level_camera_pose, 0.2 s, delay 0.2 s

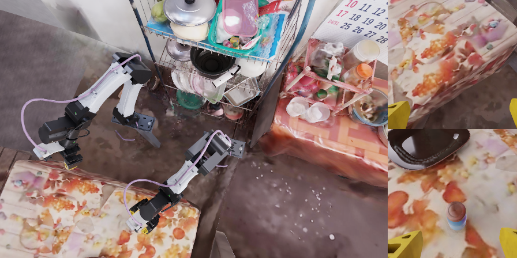R -230 969 -160, -63 53 -57, -67 -2 74, 66. L -519 856 99, -56 64 -53, -69 0 72, 93. Camera 868, 0 97 24, 100 0 0
R443742210437553443433498574066 L370714275444564447431500572093

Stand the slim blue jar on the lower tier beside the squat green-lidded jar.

R435754203437557448433493574066 L370714275444564447431500572094
